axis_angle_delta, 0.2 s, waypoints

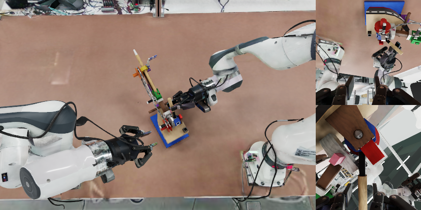R 209 -44 215, -45 89 0, -72 -36 60, 37. L 23 46 414, 35 -67 -65, 88 47 -1, 37. Camera -85 18 1042, 34 0 -94, -1 -100 -1

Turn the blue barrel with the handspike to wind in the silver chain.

right rotation: -0.80 -0.59 -0.13 0.1; gripper: 0.0
left rotation: 0.79 0.52 -0.30 0.1; gripper: 3.6
